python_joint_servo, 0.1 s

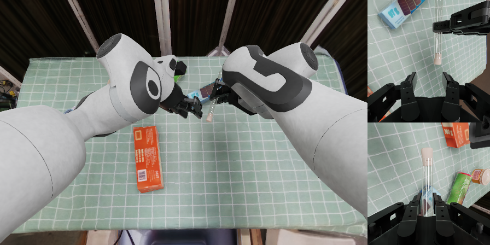R joints 11 15 -4 -122 46 138 122, 588 -117 162, 12 47 -87, 24 84 49, 19. L joints 9 10 -28 -124 -40 133 -23, 510 -27 205, -8 -55 -83, -21 -81 55, 46. Camera 233 2 844, 36 -1 -93, 2 -100 2
right.servo_j([0.186, 0.259, -0.076, -2.133, 0.795, 2.412, 2.134])
right.gripper.move(0.019)
left.servo_j([0.153, 0.176, -0.493, -2.169, -0.699, 2.316, -0.398])
left.gripper.move(0.046)

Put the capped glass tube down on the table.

right.servo_j([0.298, 0.225, -0.151, -2.239, 0.423, 2.512, 2.406])
right.gripper.move(0.000)
left.servo_j([0.225, -0.041, -0.428, -2.277, -0.667, 2.172, -0.340])
